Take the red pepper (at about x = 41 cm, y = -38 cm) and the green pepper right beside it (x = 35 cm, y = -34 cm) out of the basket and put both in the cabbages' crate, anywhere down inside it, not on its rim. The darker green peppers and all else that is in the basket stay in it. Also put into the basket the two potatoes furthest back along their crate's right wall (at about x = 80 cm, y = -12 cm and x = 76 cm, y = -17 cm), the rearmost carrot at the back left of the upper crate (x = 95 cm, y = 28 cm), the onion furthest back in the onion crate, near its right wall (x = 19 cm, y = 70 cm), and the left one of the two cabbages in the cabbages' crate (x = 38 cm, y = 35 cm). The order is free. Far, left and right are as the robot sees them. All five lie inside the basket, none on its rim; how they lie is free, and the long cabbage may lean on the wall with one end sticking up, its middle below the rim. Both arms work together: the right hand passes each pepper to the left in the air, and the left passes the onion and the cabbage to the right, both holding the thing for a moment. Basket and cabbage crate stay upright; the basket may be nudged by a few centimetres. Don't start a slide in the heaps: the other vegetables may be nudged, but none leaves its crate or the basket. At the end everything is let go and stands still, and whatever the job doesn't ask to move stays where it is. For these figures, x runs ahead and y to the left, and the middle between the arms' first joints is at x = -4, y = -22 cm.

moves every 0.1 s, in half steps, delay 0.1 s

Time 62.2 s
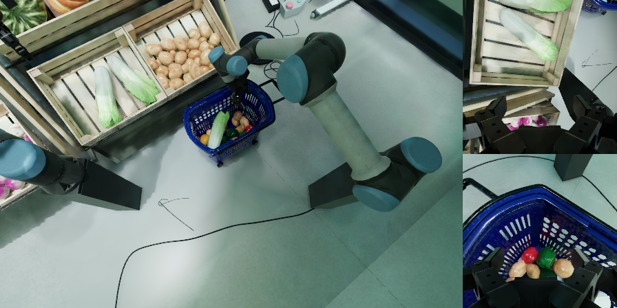C571 R521766417550582472462492408085 L339647386497600497574500433085

R504504496
R504504496
R504504496
R502504498
R502502498
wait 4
R498528496504504498500
R489598487510514495500
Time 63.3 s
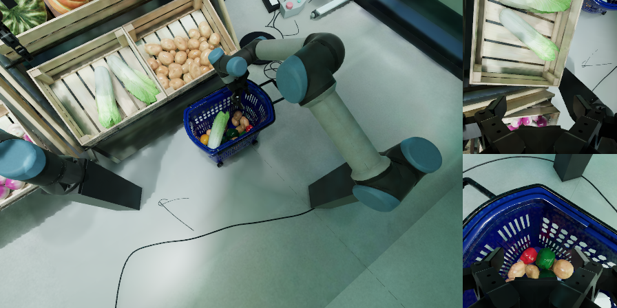C571 R521767417550582472462492408085 L339647386497600497574500433085

R483690471519526492500
R488756451525534490500
R502774434529538489500
R512742431525534490500
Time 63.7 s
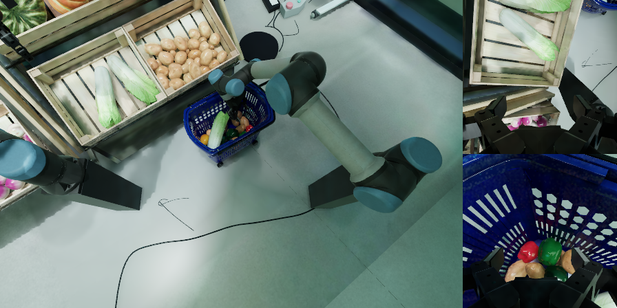C571 R520807409550583474445508417085 L339647386497600497574500433085

R513666447518524494500
R508578473508510497500
R501520494
hold
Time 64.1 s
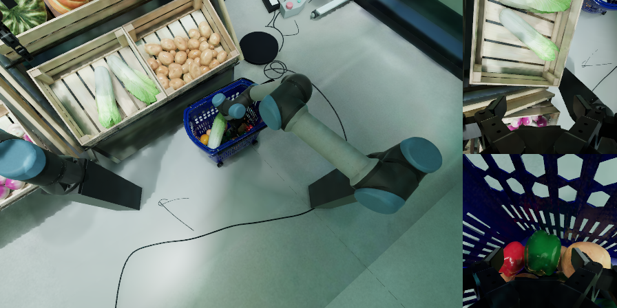C571 R522828402550583476437516424085 L339647386497600497574500433085

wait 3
R506510503
R513520507
R519526508498498500500
R519526510498496502500
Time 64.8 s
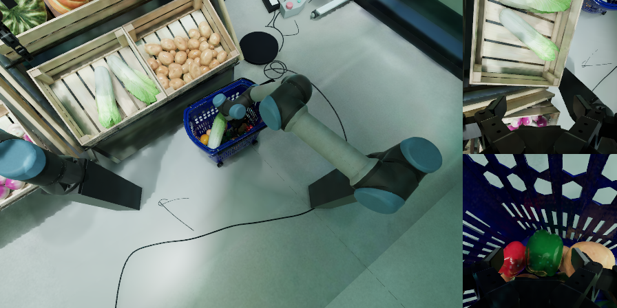C571 R523831403550583476437515424085 L339647386497600497574500433085

R519524512
R519526512
R521526510498498500500
R517520509
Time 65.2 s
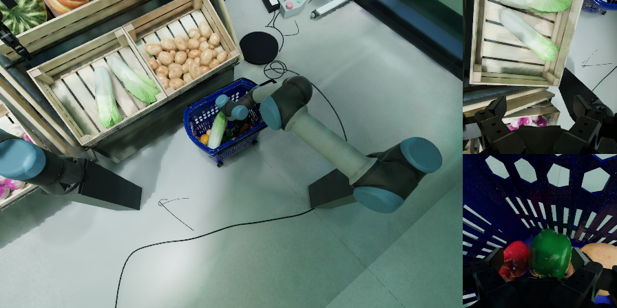C571 R527836405550583476438514422085 L339647386497600497574500433085

R502516502
R485514493
R477516488
R477516486
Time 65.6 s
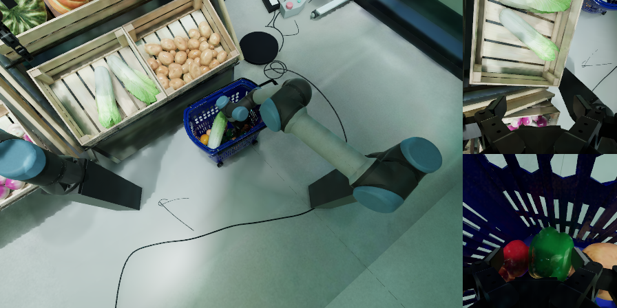C571 R525838404550583476439514422085 L339647386497600497574500433085

R477516486
R476516484
R476516484
R497512486
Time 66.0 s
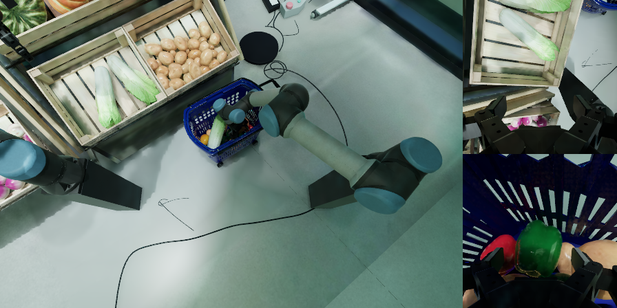C571 R521841402550583476439514422085 L339647386497600497574500433085

R517510486
R531506487
R524502494
R510508499
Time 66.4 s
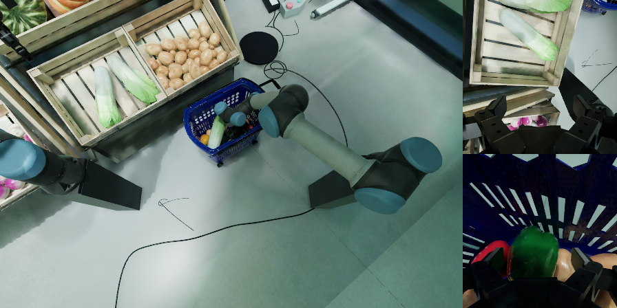C571 R525843398550583476439514422085 L339647386497600497574500433085

R500516504
R499522506
R500522504
R500514502
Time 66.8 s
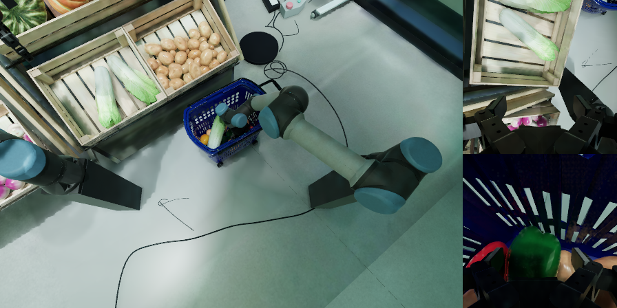C571 R525847399550583476439514422085 L339647386497600497574500433085

R500506502
R500500502500500500460
R502500502500500500460
R502500500500500500460
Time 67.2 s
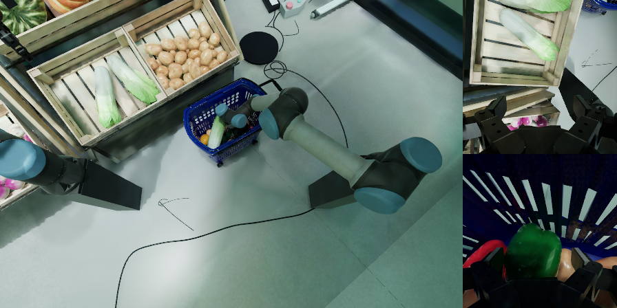C571 R525848399550583476439514422070 L339647386497600497574500433085

R502500500500500500460
R502500500500500500460
R502500500500500500460
R500500500500500500460
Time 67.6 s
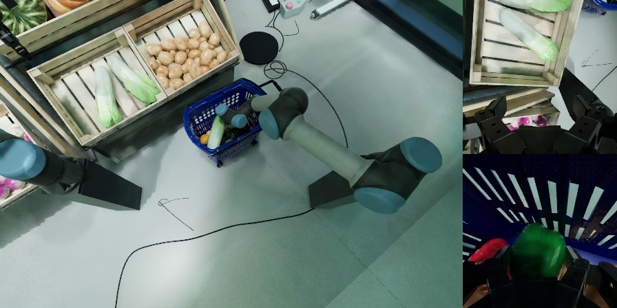C571 R525848399550584476439514422065 L339647386497600497574500433085

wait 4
R490478505
R479456510
R475420516
R481400518
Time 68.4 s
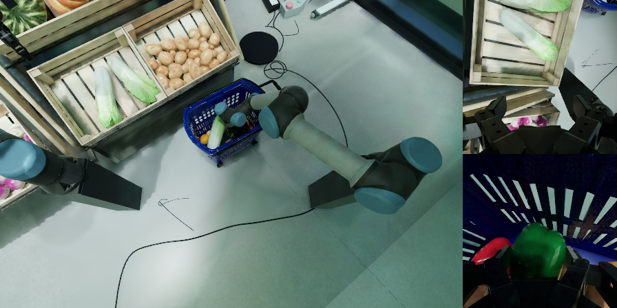C571 R523842400550583476439514422065 L339647386497600497574500433085

R489378515
R493370513
R495366510
R497366508
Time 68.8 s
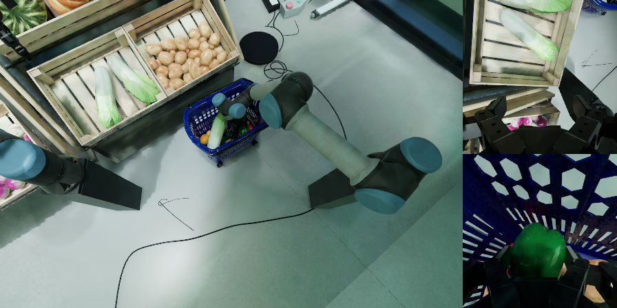C571 R522820402550583476439514422065 L339647386497600497574500433085

R493366507502498502490
R490366505502496502490
R476370500506488501490
R465372493508480501490
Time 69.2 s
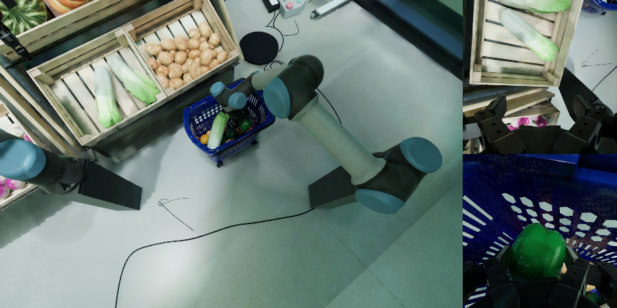C571 R521797402550584478441514421065 L339647386497600497574500433085

R446388485512468503490
R436402482514462503490
R428420478516458503490
R430424478516460503490
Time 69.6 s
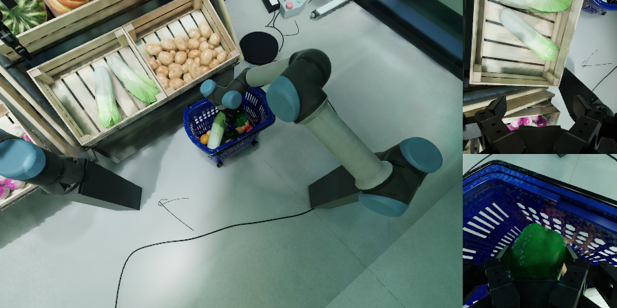C571 R510779398552585496460521411065 L339647386497600497574500433085

R430430478516460505490
R430428478516460505490
R428430476516458505490
R428428476516458503490
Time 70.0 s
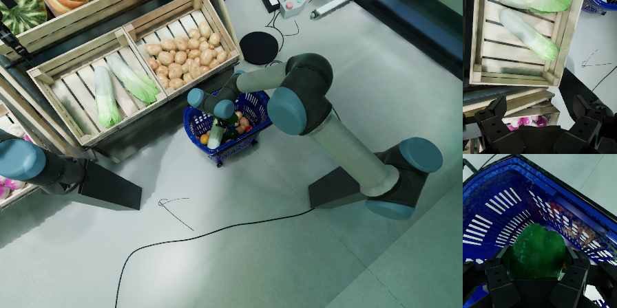C571 R498768394549586518483529406065 L339647386497600497574500433085

R428430476516458505490
R428428476516460505490
R428428476516460505490
R428428476516460503490
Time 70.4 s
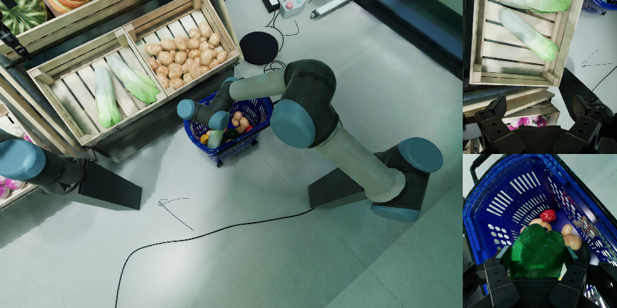C571 R485756389540584538506539408065 L339647386497600497574500433085

R428428476516458503490
R428428476516458505490
R428426476516458505490
R427426474516460505490
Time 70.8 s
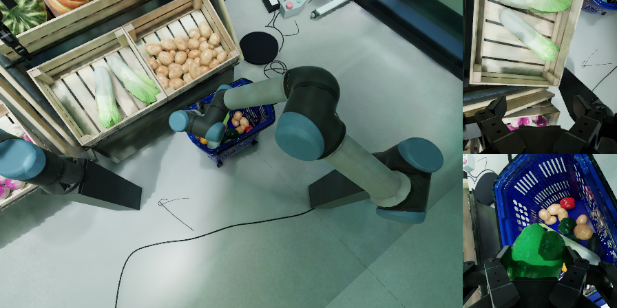C571 R473744385526580555529548417065 L339647386497600497574500433085

R427426474516460503490
R427426474516460505490
R427426474516458505490
R427426472516460505490
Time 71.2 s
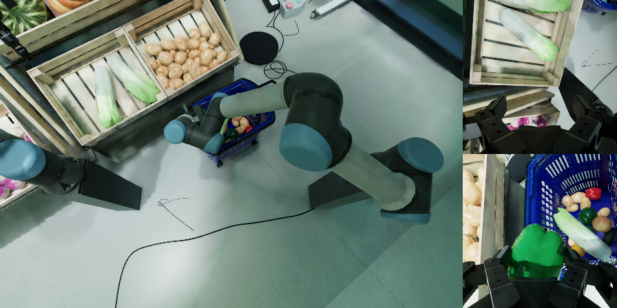C571 R460732380508574567547556432065 L339647386497600497574500433085

R427426472516460503490
R427426472516460503490
R427426474516458503490
R427426474516458505490
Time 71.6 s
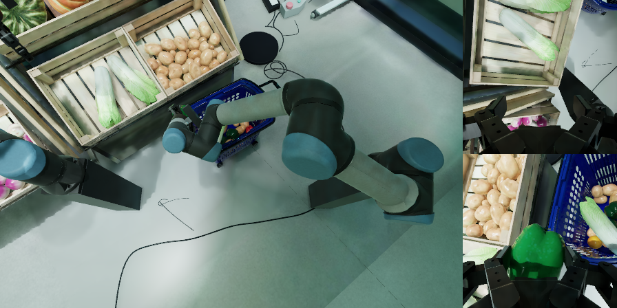C571 R447721375489567574562563452065 L339647386497600497574500433085

R427426472516460505490
R427428470516460505490
R427432470516460503490
R427434472516458503490
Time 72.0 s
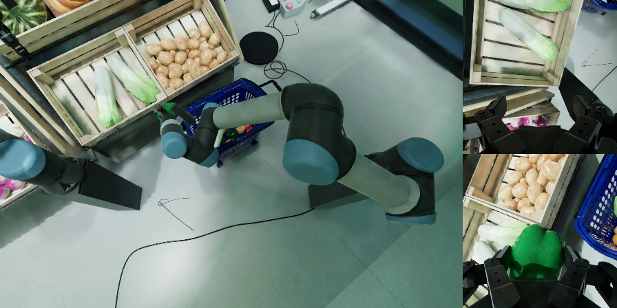C571 R434708370468558575569568476065 L339647386497600497574500433085

R435442474514462503490
R442448475512468503490
R467470485506482501490
R483486493502492500490
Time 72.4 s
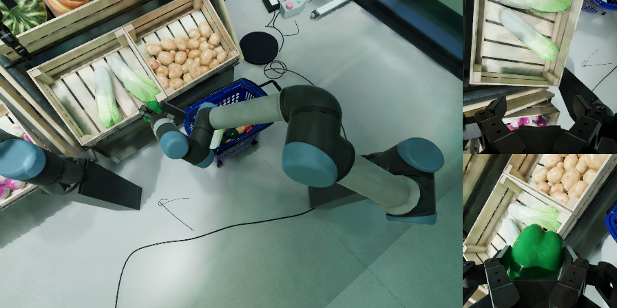C571 R424698365453552571571570496065 L339647386497600497574500433085

hold
R498496500
R498494500
R498494502
R500496502
hold
hold
R500496500
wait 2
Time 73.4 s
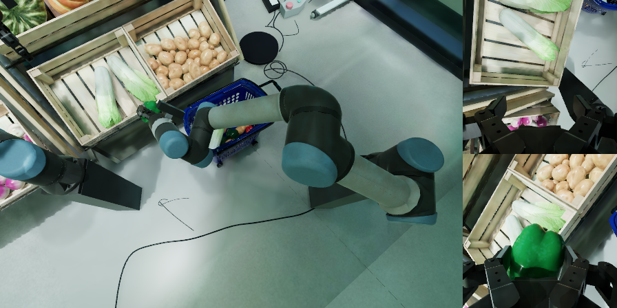C571 R424698365452553570572570496065 L339647386497600497574500433085

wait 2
L514506503496500498500
L551526508485498491500
L606552513471496485500
L656578510456492480500
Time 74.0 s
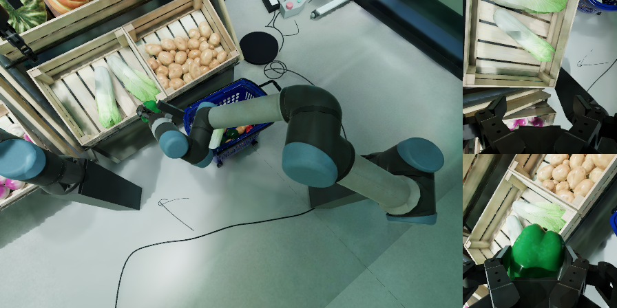C571 R424698365452553570572570496065 L347651387501599488575491435085

L693594503444490479500
L714606489434484480500
L721610476430480484500
L712610463429478492500
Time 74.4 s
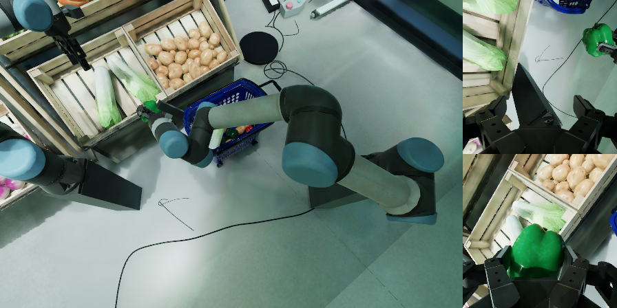C571 R424698365452553570572570496065 L384670386516586451577458452085

L691604455434480498500
L663594453442482503500
L623574461456484504500
L578548475472490504500
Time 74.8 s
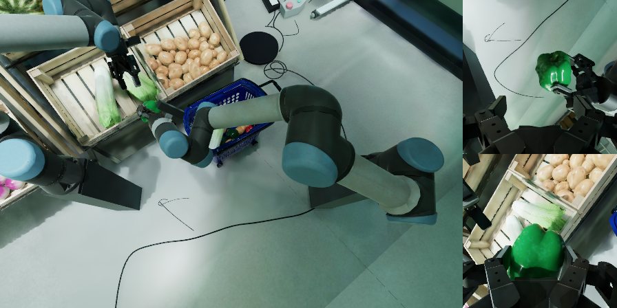C571 R424698365452553570572570496065 L415688377523562425582446481085

L535520491488494501500
L512504499
hold
hold
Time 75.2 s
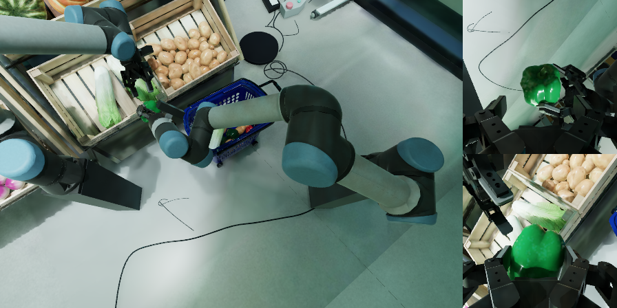C571 R424698365452553570572570496065 L419691376525558422583446486085

hold
R495488516
R491476535
R486464549
R484462552
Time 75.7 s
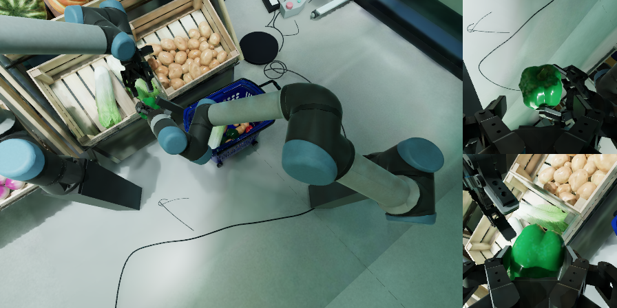C571 R422695370453553570572570496065 L419691376525558423583446486085

R484464546
R487468539
R490476527
R492484521
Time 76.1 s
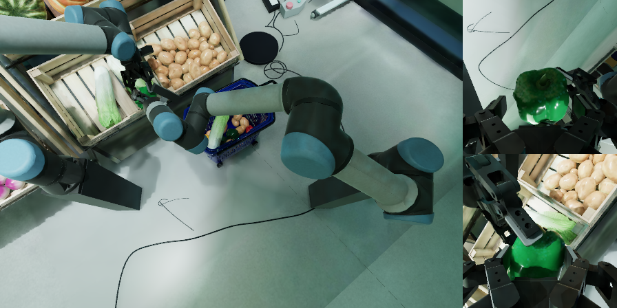C571 R420690377453553571572570496065 L419691376525558423583446486085

R495492510
R497496506
hold
hold
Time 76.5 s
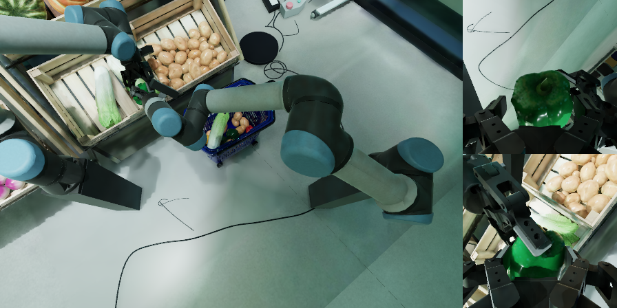C571 R420688379452553570572570496065 L419691376525558423583445486085

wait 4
L500500500500500500460
L500500500500500500460
L500500500500500500460
L500502500500502500460
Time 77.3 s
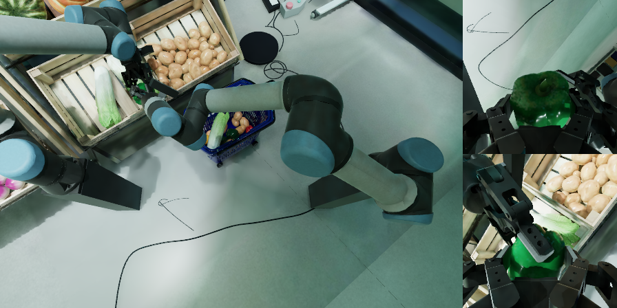C571 R420688379452553570572570496064 L419690376525558423582445486064

L498502500500502502460
L498502500500500502460
L498502498500500500460
hold
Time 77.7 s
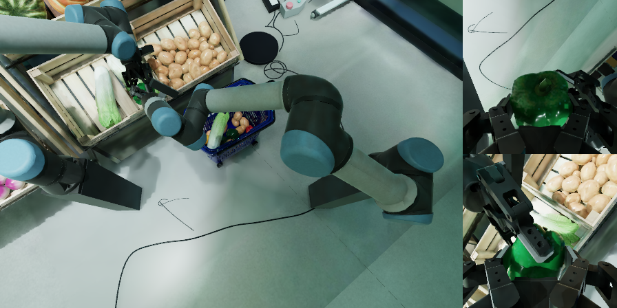C571 R420688379452553570572570496064 L419690376525558423583446485063

hold
hold
hold
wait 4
R502500500500500502521
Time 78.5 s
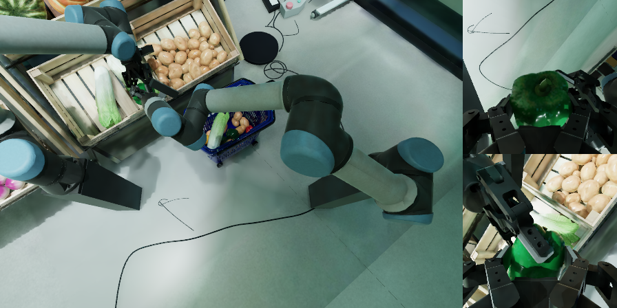C571 R420688379452553570572570496064 L419690376525558423582445485063

R502500498500500502521
R505494493500500500521
R509490487500500498517
R521472468
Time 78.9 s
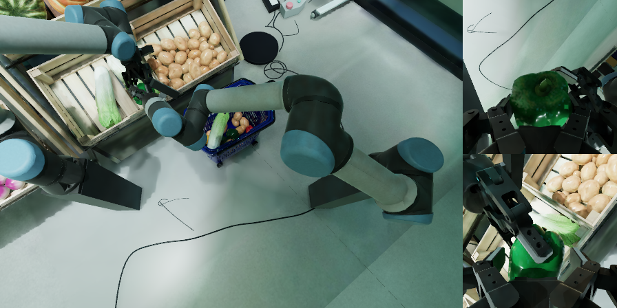C571 R420688378452553571572570496085 L419690376525558423582445485063

R532458451
R542442434
R544436430
R539442436
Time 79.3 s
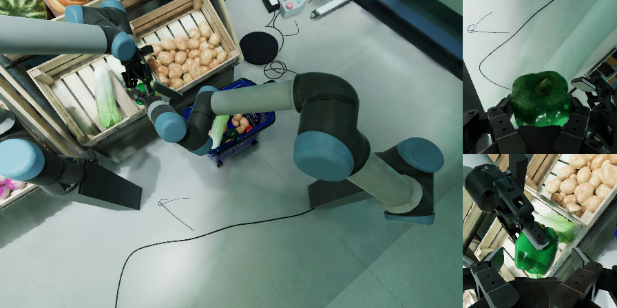C571 R427680369453553571572569496085 L419691376525558423582445485063

R531450447
R517472468
R509486483
R502496496
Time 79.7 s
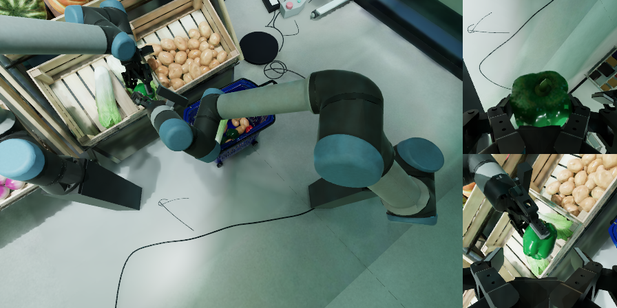C571 R431674362453553571572570496085 L419691376525558423582445485063

R502496496
R502496496
R502496496
R502498496
R500498498
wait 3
L494510505502500502490
L475538512510504505490
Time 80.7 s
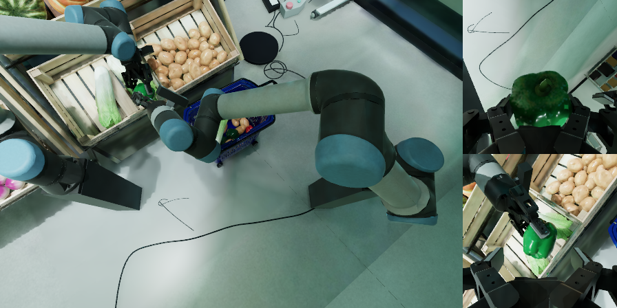C571 R431674362452553570572570496085 L419691376525559423582445485063

L446576525521510512490
L419608537532514517490
L398628551540516523490
L385634562544514524490
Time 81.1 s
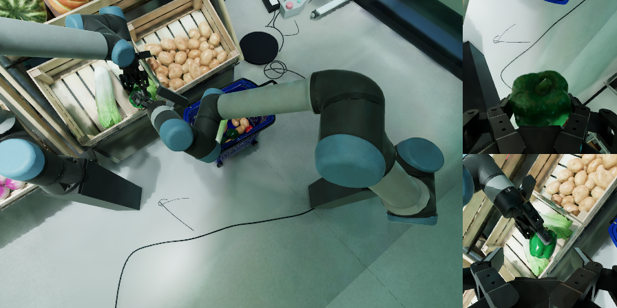C571 R431674362452553570572570496085 L406708382513573433585457470063

L376630571549514528490
L376616573549512528490
L382598571547510528490
L395576561540506525490
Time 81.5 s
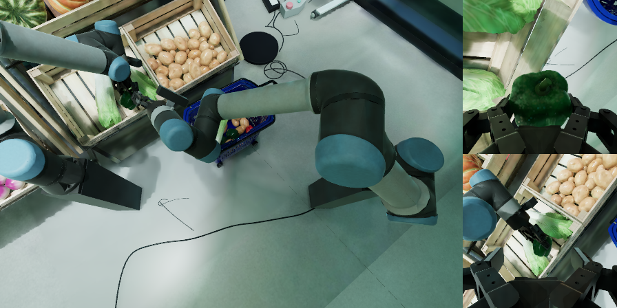C571 R431674362452553570572570496085 L384730395494591459587485453063

L418552549530504519490
L449528531519502512490
L477512514508502505490
L494504503
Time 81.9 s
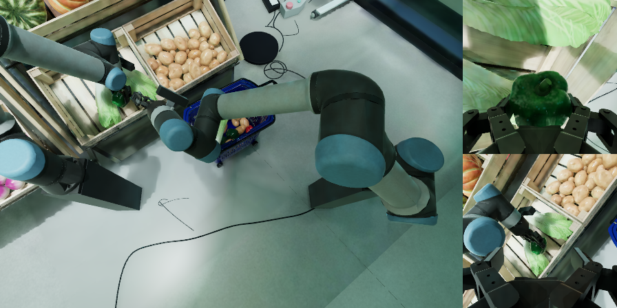C571 R431674362452553570572570496085 L372737402484595473587500450063

hold
hold
hold
L502512502
L502524504
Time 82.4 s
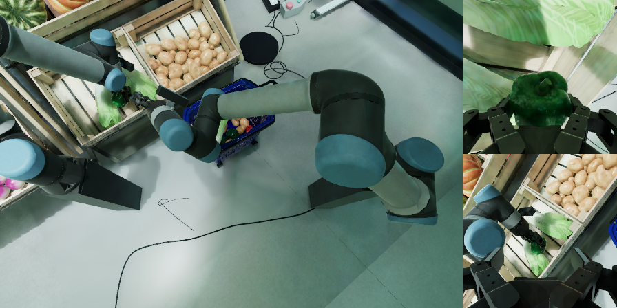C571 R431674362452553570572570496085 L372737402484595473587500450063

L502532504
L505532506
L505530508
L505532508
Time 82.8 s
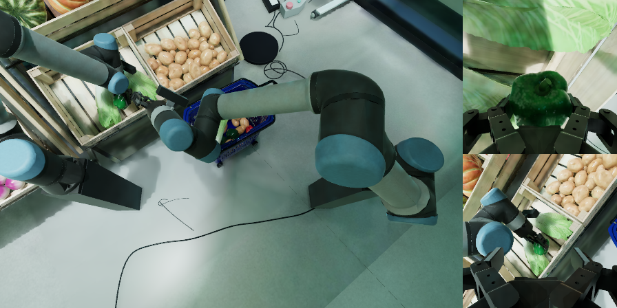C571 R431674362452553570572570496085 L372743402484595472587500450063

L505530508
L507530507
L507528509
L507530509
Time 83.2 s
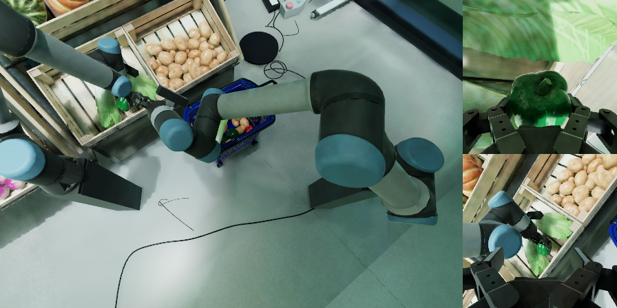C571 R431674362452553570572570496085 L373749403484595472587500450063

L507530509
L507532509
L507530509
L505528508
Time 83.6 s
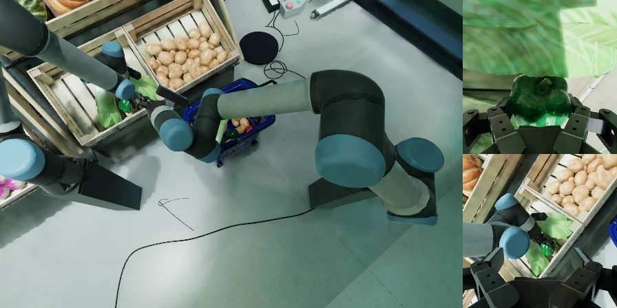C571 R431674362452553570572570496085 L373755404484595472587500450063

L505526508
L505516508500500500518
L505506506500500500518
L505496506500500500518
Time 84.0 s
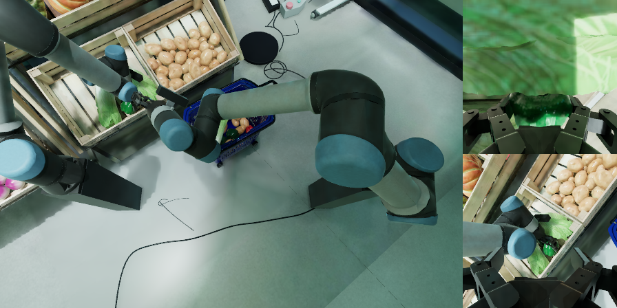C571 R431674362452553570572570496085 L374758404484595472587500450069

L502494504502500500512
L500464500
L498434496
L497408492
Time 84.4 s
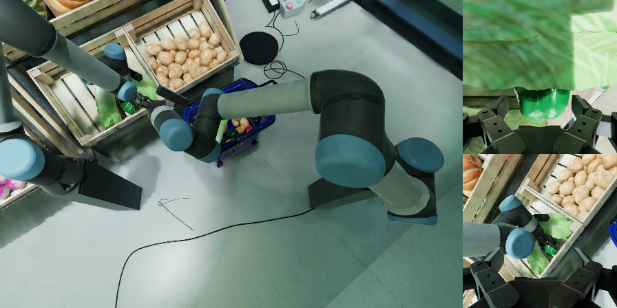C571 R431674362452553570572570496085 L373753404484595472587501450081

L497406490
L499394492
L501386494500500498500
L520402502507500483500
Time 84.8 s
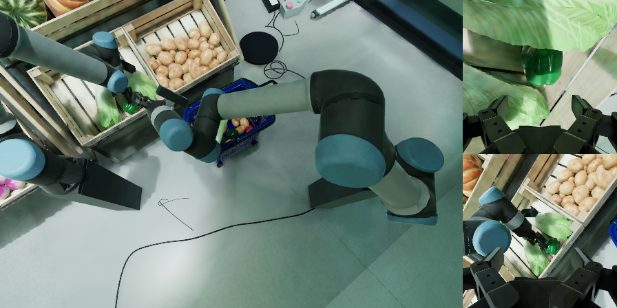C571 R431674362452553570572570496085 L372735402484595472587500450081

L537424509513500469500
L547444514519502460500
L545448514519502460500
L545454514519502460500
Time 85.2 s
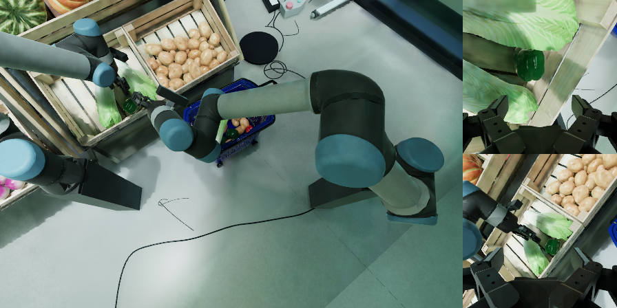C571 R431674362452553570572570496085 L379723403504598481585487449081

L545454514518500458500
L545454514518500458500
L543454514519502460500
L543454514519502460500
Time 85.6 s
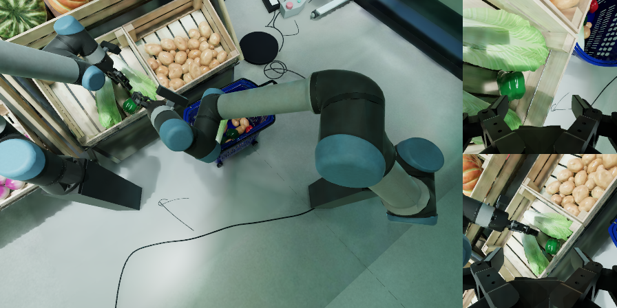C571 R431674362452553570572570496085 L387716406529595492580471447081

L543452512519502460500
L545452512519500460500
L545452512519502460500
L543454512519502460500
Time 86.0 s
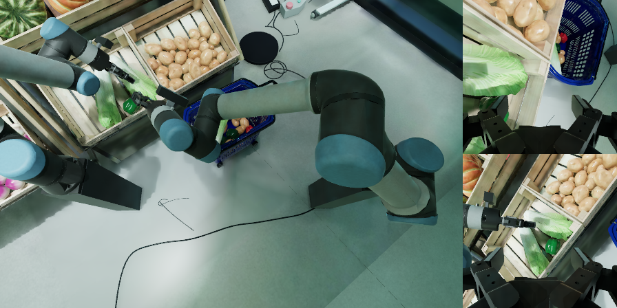C571 R431674362452553570572570496085 L395707408552585503570459442081

L541454512519502460500
L541456510517500460500
L543456510517500460500
L539462509515500465500
